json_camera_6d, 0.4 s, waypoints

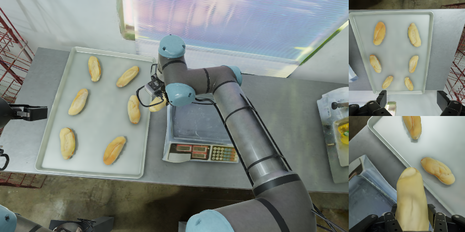R -45 -75 860, -13 39 91, -67 -71 21, 55. L -389 -22 546, -8 -11 99, -99 -12 -10, 88. Camera 972, 13 -39 -91
{"right": {"position": [-0.045, -0.075, 0.860], "rotation": [-0.731, 0.584, -0.353, -0.670, -0.711, 0.212], "gripper": 0.055}, "left": {"position": [-0.389, -0.022, 0.546], "rotation": [-0.132, 0.986, 0.100, -0.988, -0.122, -0.095], "gripper": 0.088}}

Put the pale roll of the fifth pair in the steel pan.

{"right": {"position": [0.060, -0.015, 0.829], "rotation": [-0.986, 0.046, -0.159, -0.104, -0.919, 0.379], "gripper": 0.054}, "left": {"position": [-0.389, -0.022, 0.546], "rotation": [-0.132, 0.986, 0.100, -0.988, -0.122, -0.095], "gripper": 0.088}}
